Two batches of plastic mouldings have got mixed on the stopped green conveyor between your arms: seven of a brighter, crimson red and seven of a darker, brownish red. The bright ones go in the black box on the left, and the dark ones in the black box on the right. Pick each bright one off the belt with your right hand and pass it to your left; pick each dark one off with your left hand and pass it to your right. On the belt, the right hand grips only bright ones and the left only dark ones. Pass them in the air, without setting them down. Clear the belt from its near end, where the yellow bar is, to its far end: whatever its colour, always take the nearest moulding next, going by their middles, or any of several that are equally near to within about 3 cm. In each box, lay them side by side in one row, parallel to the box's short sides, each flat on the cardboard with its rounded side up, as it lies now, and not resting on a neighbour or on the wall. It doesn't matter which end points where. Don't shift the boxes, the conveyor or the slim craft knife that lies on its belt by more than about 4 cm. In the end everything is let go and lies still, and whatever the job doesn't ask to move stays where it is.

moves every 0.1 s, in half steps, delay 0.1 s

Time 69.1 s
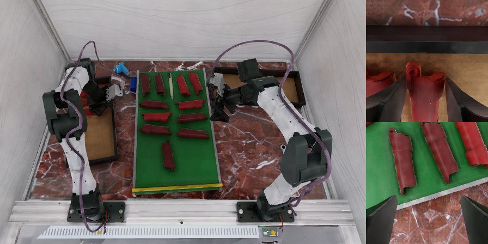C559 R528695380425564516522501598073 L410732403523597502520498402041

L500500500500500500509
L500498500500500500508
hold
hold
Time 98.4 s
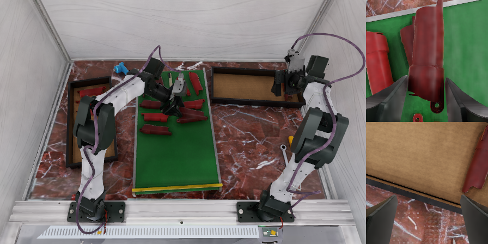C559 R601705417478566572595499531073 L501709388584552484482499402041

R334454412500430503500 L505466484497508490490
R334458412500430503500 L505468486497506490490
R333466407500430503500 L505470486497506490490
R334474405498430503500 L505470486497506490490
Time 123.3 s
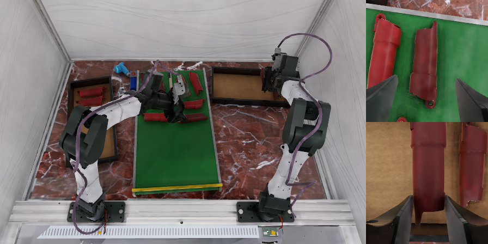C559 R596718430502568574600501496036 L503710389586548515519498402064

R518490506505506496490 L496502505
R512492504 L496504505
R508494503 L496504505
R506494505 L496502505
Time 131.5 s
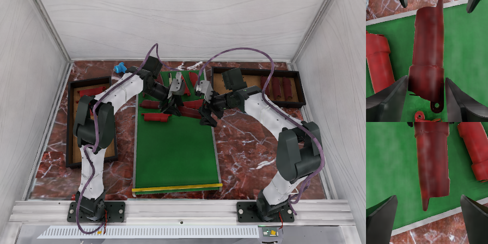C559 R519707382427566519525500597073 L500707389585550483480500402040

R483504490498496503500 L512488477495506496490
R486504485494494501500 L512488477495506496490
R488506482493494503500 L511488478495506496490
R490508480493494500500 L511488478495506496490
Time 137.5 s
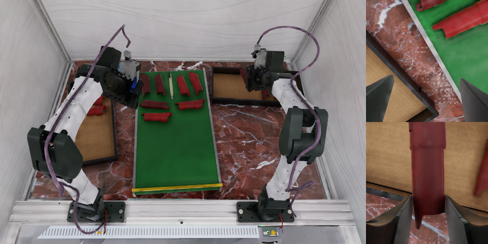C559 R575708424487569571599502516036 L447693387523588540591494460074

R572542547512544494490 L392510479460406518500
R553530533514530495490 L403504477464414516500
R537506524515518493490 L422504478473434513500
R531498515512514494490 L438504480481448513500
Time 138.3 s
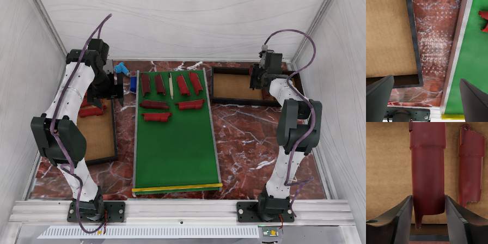C559 R582716432502567574600501496036 L433693384503597523599494513074

R526506502505508494490 L466506503499488514500
R526506502504508495490 L466506503499488514500
R526508502504508495490 L466506503499488514500
R526506502504508495490 L466506503501490513500
R526506502504508495490 L466506503501490513500
R526506502504508495490 L466506503501490513500
R524506500504508495490 L468506504499490514500
R524506500504508495490 L468506504501490513500
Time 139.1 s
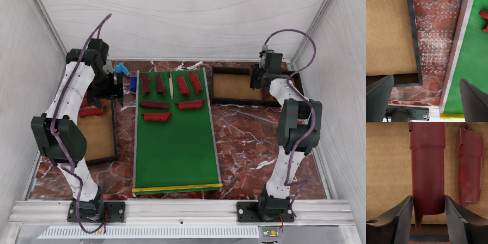C559 R582716432502567574600501496036 L433693383503598522599494514074

R522506501504508495490 L468506504501490513500
R519506501504508495490 L468506504501490513500
R517506500504506495490 L468506504499490514500
R517506500504506495490 L468506504501490513500
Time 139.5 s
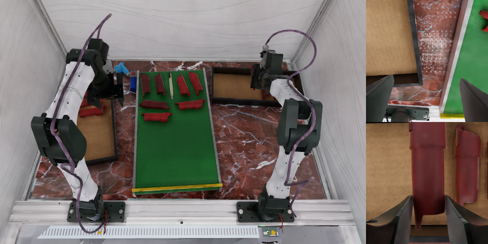C559 R583716432503567575600501495036 L433693383503598522599494514074

R517506500502506497490 L470506503501490513500
R516504502504506495490 L473506503499492512500
R516502502504506495490 L476506502500492510500
R516502502504506495490 L476506502500492510500
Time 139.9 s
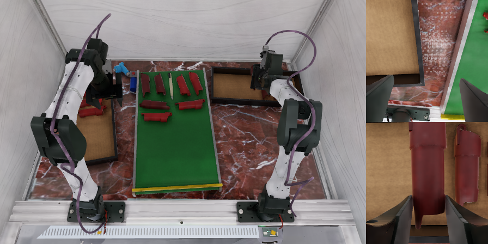C559 R584716432503567575600501495036 L432693383501598522599495515074

R516504502501506496490 L476506502500492510500
R514504501501506496490 L476506502500492510500
R514504501502506497490 L476506502500492510500
R514502501502506497490 L478506504500494510500
R514502501502504497490 L480506503500494510500
R514502501502504497490 L487506501500496507500
R514502501502504497490 L492506501
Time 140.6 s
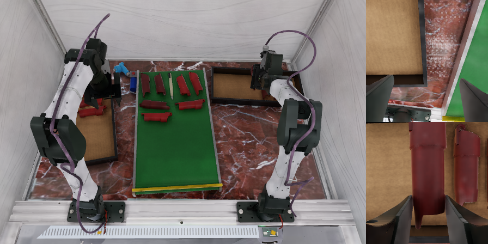C559 R584716432504567575600501494036 L430693384498597522598498517074

R514502501502504497490 L494506501
R514502501502504497490 L494506501
R514502501502504497490 L494506501
R514502501501504496490 L494506501
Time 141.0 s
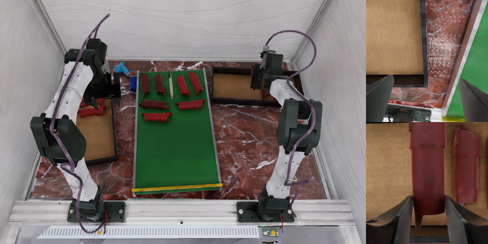C559 R584716432504566575600501494036 L430693384497597522598499518074

R510506500501504498490 L496506502
R507508500502502501490 L497504500
R504514501 L499504502
R503516500 L499504502
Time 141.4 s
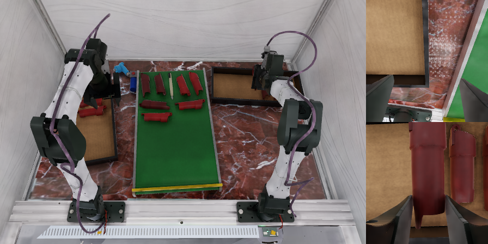C559 R585717432505566575600500493036 L429693384496597522598500518074

R500530500 L500504500
R499544502 L500504500
R497558500 L500504500
R498562503 L500504500
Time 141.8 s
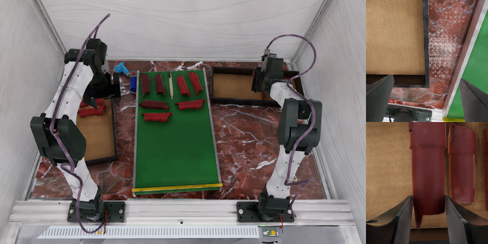C559 R586721431506566575600500492036 L429693384496597522598500518074

R496550505 L500504500
R499536509 L500504500
R497518510506500502490
R499510509506500502490
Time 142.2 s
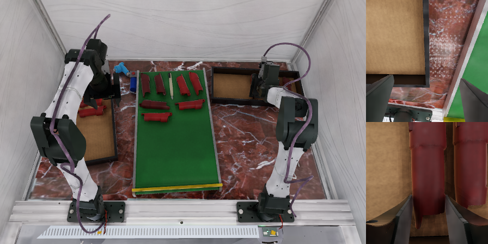C559 R586730431505567574600500492036 L429693383496598522598500518074

R498504506
R499502504
R498502503
R499504502
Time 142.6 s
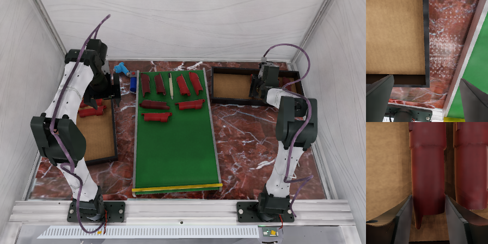C559 R586731432506566575600500492036 L429693383496598522598500518074

R499504502
R497504500
R497504500
R497504500
R497504500
R497504500
R497504500
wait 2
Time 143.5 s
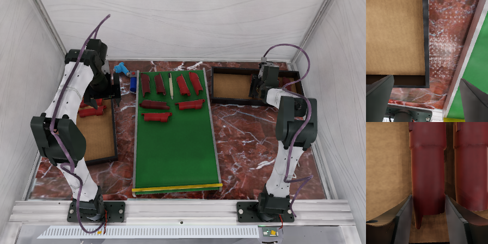C559 R586731432506566575600501492036 L429693384496597522598500518074

hold
hold
R498500499500498500514
R498502499500498500509
R498500499500498500508
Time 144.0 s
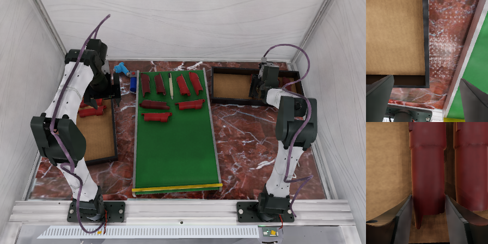C559 R586731432506566575600501492041 L429693384496597522598500518074

hold
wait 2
R498486499
R498470499
R495428496
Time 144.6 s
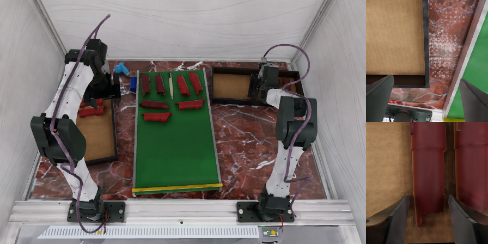C559 R586731432505566575600501492046 L429693384496597522598500518074

R491384496500494500500
R452358485506478499514
R410342474513460499514
R374364456516442499511
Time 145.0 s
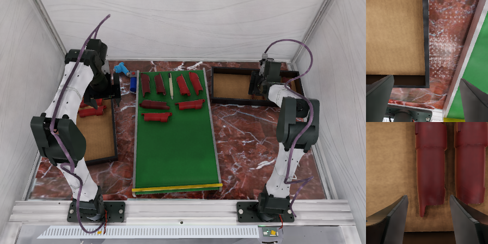C559 R584723431503567574600502495053 L429693384496597522598500518074

R346402443511432498500
R336444430506426499500
R339468426501426498500
R343472426503424500500
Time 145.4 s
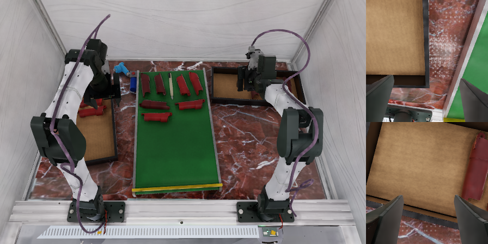C559 R564709425480561577597502524059 L429693384496597522598500518074

R345464428507424500500
R345458428510424503500
R343458426511424505500
R345462425511424505500
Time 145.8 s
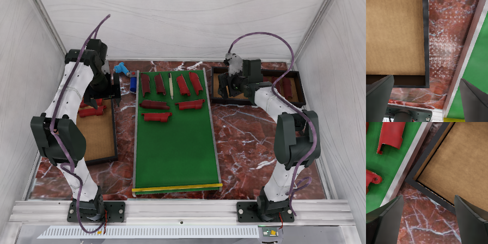C559 R541707416454560566583502556059 L429693384496597522598500518074

R346468423510424507500
R347470421510424507500
R346472426509424509500
R346474430507422510500
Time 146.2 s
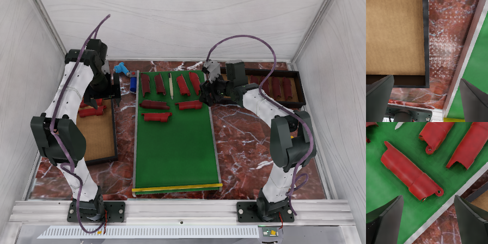C559 R519705406432556548559502581059 L429693384496597522598500518074

R344484432506422509500
R350496428503424510500
R351502422501424508500
R374512429501432508500
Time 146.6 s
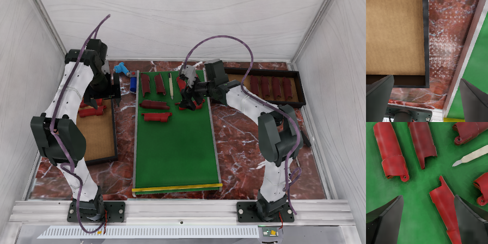C559 R496705399417551523528501596059 L429693384496597522598500518074

R395522437500442507500
R438528453498460506500
R467526467499476504500
R485508477499484504500
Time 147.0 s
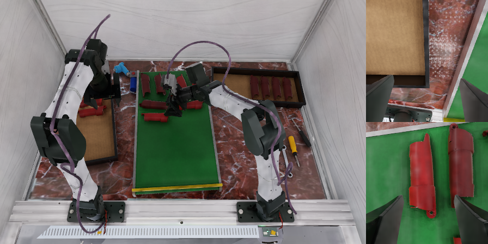C559 R482711392413549503504502600059 L429693384496597522598500518074

R488494482502488504500
R488492482500490503500
R490492483500490503500
R490494483500492503500
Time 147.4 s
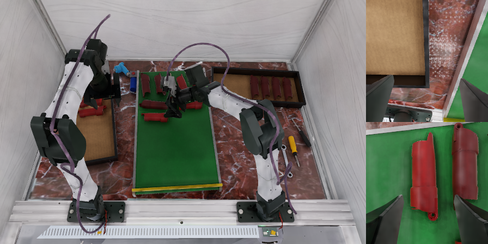C559 R482712392413549501502501600059 L429693384496597522598500518074

R490494483500492503500
R490494483498492503500
R491494481498492503500
R491494481498492503500
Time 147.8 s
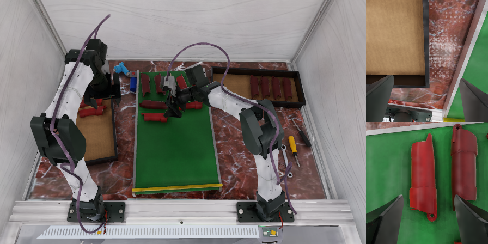C559 R481712392412548502502501600059 L429693384496597522598500518074

R491494481499492502500
R491496481497492500500
R491496481497492500500
R491496481497492500500
R491496481497492500500
R491496481497492500500
R493496483497492500500
R492496484497494500500
R494494491
R497494498
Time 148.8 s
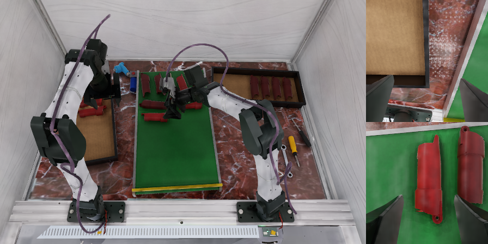C559 R481712390412548499499502600059 L429693384496597522598500518074

R498494499
R498494499
R498494499
R498494499
R498494499
R497494500
R497494500
R499494502
R499494502
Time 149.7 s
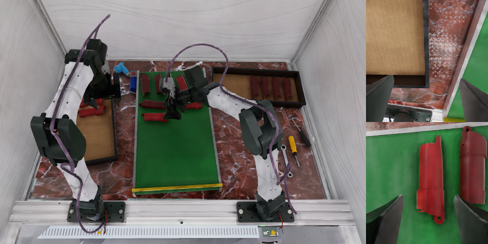C559 R481712389412548498499502600059 L429693384496597522598500518074

R499494502
R497500500
R497508498
R497522498
R497536498
R497552498
R500564497
R498560499
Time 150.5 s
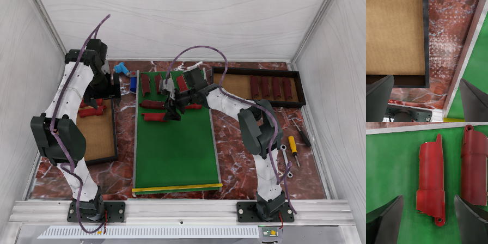C559 R480715389412548498499502600059 L429693384496597522598500518074

R498550499
R497534500
R499524502
R500518500
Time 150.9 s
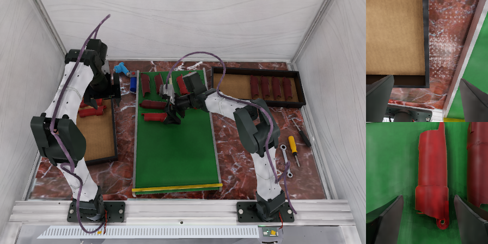C559 R480721389412548497498502600059 L429693384496597522598500518074

R501516498
R502518497
R502518497
R502518497
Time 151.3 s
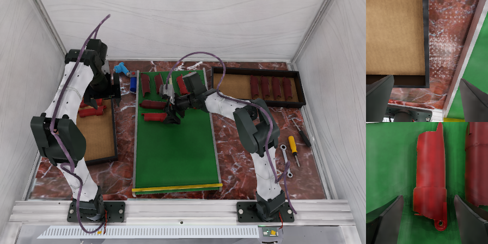C559 R480721389412548498498501600059 L429693384496597522598500518074

R502518497
R502518497
R502518497
R502516497
R501510498
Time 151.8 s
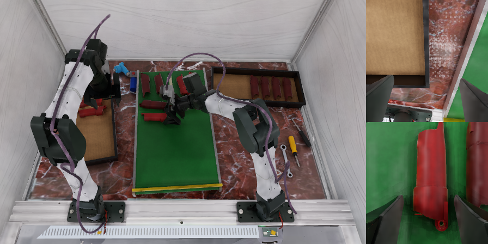C559 R480722389412548498498502600059 L429693384496597522598500518074

hold
hold
hold
R501502498500500500460
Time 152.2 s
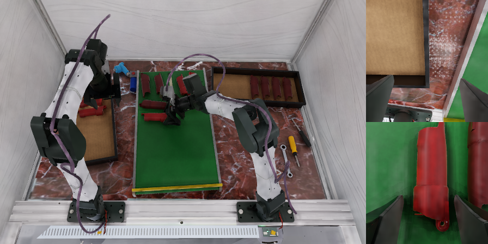C559 R480723389412548498498501600059 L429693384496597522598500518074

R501502498500500500460
R501502498498500499467
R501502498498500499476
R501502498498500499476
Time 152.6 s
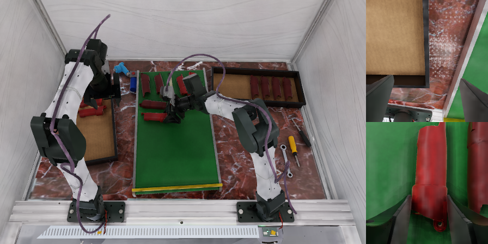C559 R480723389412547498498501600040 L429693384496597522598500518074

R501502498498500499476
R501486498
R501472498
R502430494498504499490
R503388490498508499490
R503374468500532500490
R502360452506556502490
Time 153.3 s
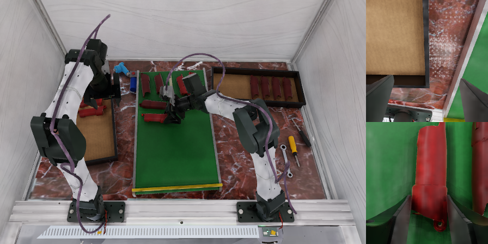C559 R480721387413549497500505600040 L429693384496597522598500518074

R505382439508576503490
R501410447509588504490
R505440466508598506490 L514500501500496500500
R511460478508606506490 L529500501500494500500
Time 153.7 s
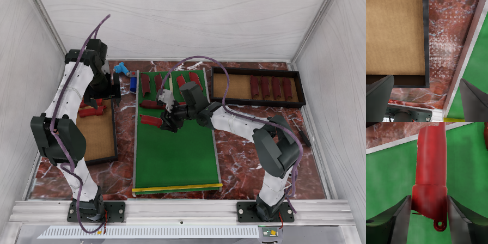C559 R480708372417552519524503597040 L429693384496597522598500519074

R516466485510610507490 L568502502500484500500
R518458488513612509490 L604502503500478500500
R520456500513604512490 L639504502501470498500
R526458509515598513490 L652500501503462500500
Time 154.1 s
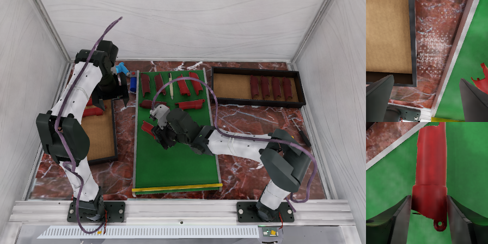C559 R478710360433555550560500580040 L439695384495598521597500524074

R528464526513580512490 L643506497503456500500
R527472534511566508490 L632512494502452501500
R523474536510546507490 L598530487502458501500
R517474535508534506490 L573544481502466501500
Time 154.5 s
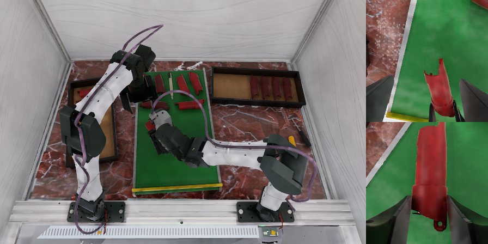C559 R479710359450552569581499559040 L463699383492598520593500537074

R513470527508522506490 L538548481503474502500
R508466523508518506490 L521552485506484502500
R505466521508514506490 L514534495509490501500
R506468519508514503490 L513516502511494498500
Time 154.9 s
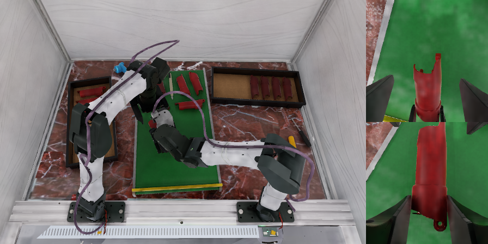C559 R480710360454551572584500554040 L469709379488598514588504547074

R504468518508512503490 L512490511515496496500
R504468518508512503490 L509484509512498497500
R503466520506512505490 L506480505511500498500
R503466520508512506490 L503478502508500499500
